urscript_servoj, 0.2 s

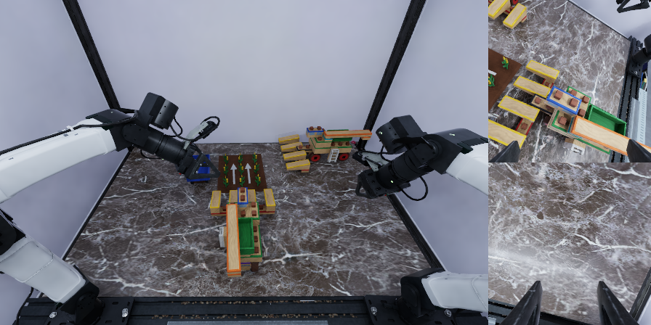R joints 19 64 64 -66 1 0, 240 -327 198, 39 11 -91, 28 -96 0, 43. L joints -37 87 83 -47 36 9, 262 96 267, 9 -78 -62, -85 -38 35, 87. Camera -179 3 660, 76 1 -65, 0 -100 -1
servoj([0.3399, 1.1178, 1.1200, -1.1533, 0.0174, 0.0066]) # right
rq_move(139) # right
servoj([-0.6419, 1.5206, 1.4515, -0.8136, 0.6242, 0.1548]) # left
rq_move(20) # left

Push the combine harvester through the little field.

rq_move(138) # right
servoj([-0.5693, 1.4736, 1.0639, -0.3035, 0.8672, 0.4264]) # left
rq_move(18) # left
